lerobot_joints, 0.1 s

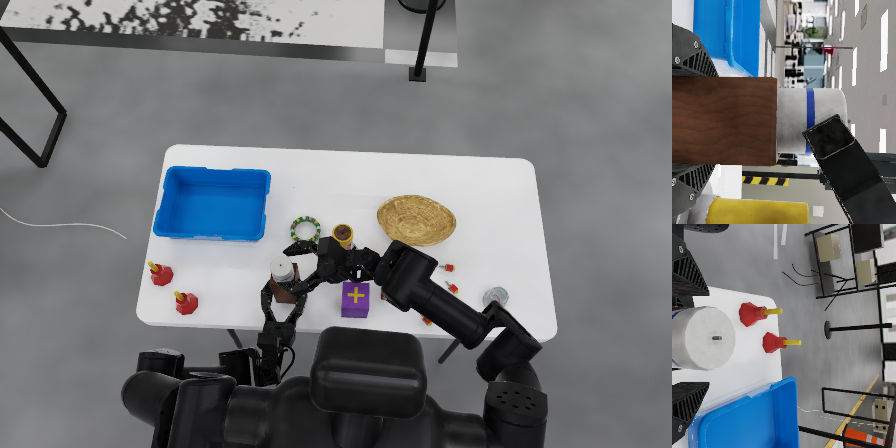R joints -37 -23 56 -109 -27 40 33, 374 192 195, 1 87 -50, 100 -2 -1, 79. L joints 163 135 92 -81 18 -52 75, 377 193 93, 100 2 1, 2 -100 1, 65. Camera -26 35 1298, 44 3 -90, 9 -100 1
{"right_j1.pos": -37.0, "right_j2.pos": -23.3, "right_j3.pos": 56.5, "right_j4.pos": -108.5, "right_j5.pos": -27.4, "right_j6.pos": 40.3, "right_j7.pos": 33.4, "right_grip.pos": 73, "left_j1.pos": 163.0, "left_j2.pos": 134.8, "left_j3.pos": 92.4, "left_j4.pos": -81.3, "left_j5.pos": 18.0, "left_j6.pos": -51.7, "left_j7.pos": 75.0, "left_grip.pos": 60}

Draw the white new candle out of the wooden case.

{"right_j1.pos": -37.0, "right_j2.pos": -22.6, "right_j3.pos": 56.8, "right_j4.pos": -107.7, "right_j5.pos": -27.0, "right_j6.pos": 39.9, "right_j7.pos": 33.3, "right_grip.pos": 73, "left_j1.pos": 163.1, "left_j2.pos": 134.7, "left_j3.pos": 92.4, "left_j4.pos": -81.3, "left_j5.pos": 18.2, "left_j6.pos": -51.4, "left_j7.pos": 75.2, "left_grip.pos": 48}
